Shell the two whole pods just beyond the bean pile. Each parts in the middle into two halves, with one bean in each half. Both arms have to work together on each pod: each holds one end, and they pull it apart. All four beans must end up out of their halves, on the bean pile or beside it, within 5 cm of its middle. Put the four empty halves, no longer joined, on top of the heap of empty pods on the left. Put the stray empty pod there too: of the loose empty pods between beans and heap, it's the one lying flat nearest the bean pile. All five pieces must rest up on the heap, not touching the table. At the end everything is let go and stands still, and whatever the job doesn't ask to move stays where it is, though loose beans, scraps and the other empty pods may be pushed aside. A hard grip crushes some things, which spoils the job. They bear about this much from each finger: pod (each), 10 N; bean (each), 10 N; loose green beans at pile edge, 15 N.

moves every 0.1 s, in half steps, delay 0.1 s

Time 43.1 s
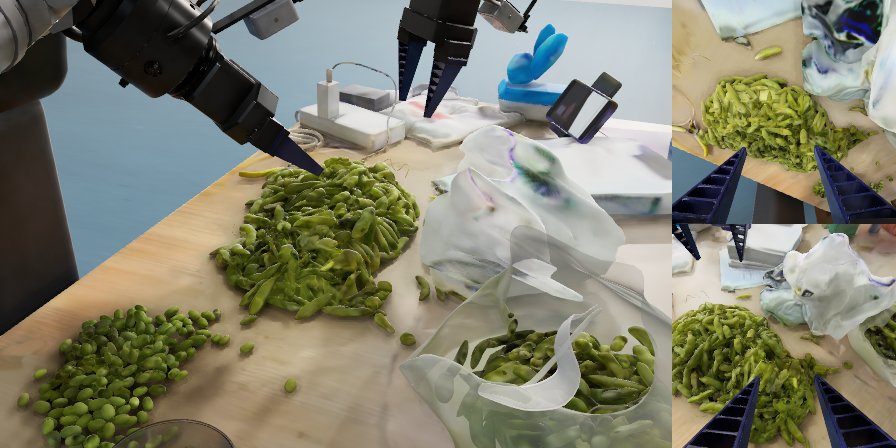C528 R494568408570565531541500409060e426527326 L525570454484598494535500406069e493484502

R517466378502526500505e449484445
R518470373500528500500
R522470373500528498500
R520474373500528500500
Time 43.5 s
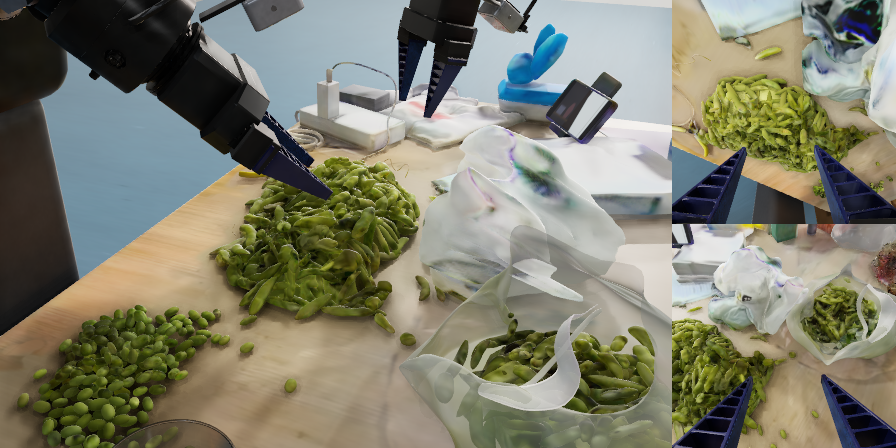C528 R498562382575564517522500403069e417523315 L525570454484598494535500406069e493484502

R519478381500526500500
R521480389502524498500
R516486413500518500500
R510492434500514500500e477492489
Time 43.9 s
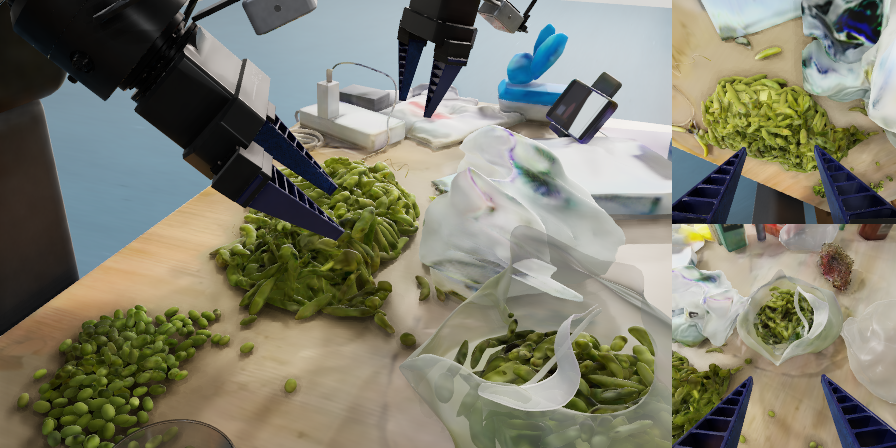C528 R501558358576565504505500400069e410516306 L525570454484598494535500406069e493484502

R507494468500508498500e485502497
R501500487
hold
hold
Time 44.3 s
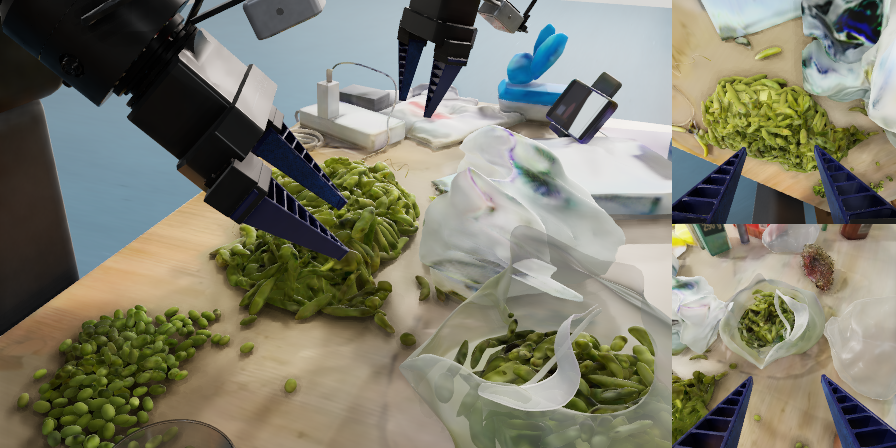C528 R502557352577564500500500400069e408515305 L525570454484598494535500406069e493484502

hold
hold
hold
hold
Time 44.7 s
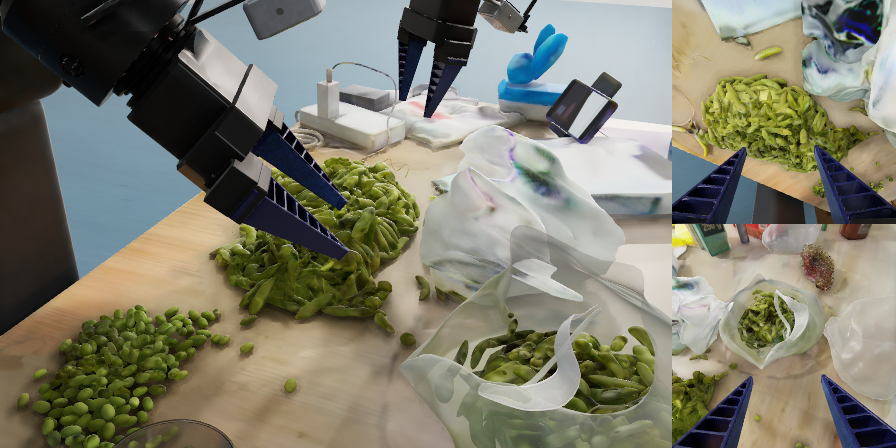C528 R502557352577564500500500400069e408515305 L525570454484598494535500406069e493484502

hold
hold
hold
hold
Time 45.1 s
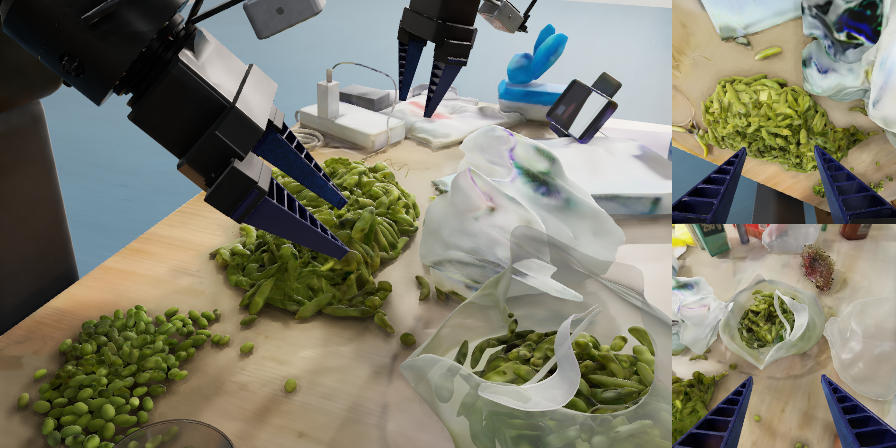C528 R503557352577564500500500400069e408515305 L525570454484598494535500406069e493484502

hold
hold
hold
hold
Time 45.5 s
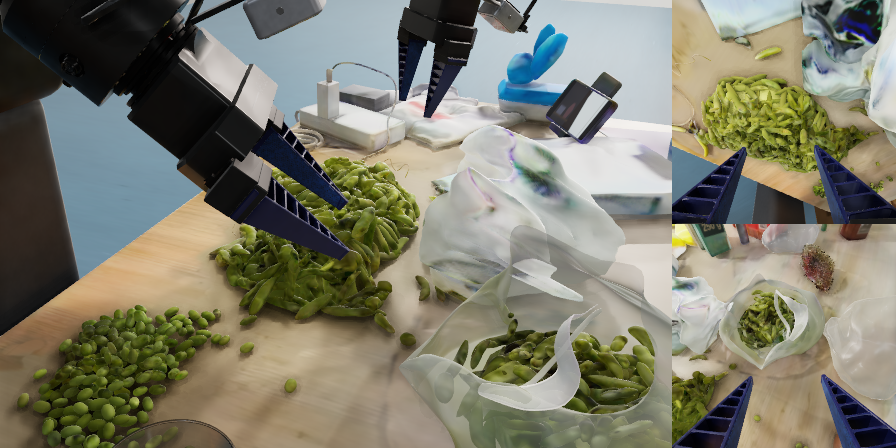C528 R503557352577564500500500400069e408515305 L525570454484598494535500406069e493484502

done
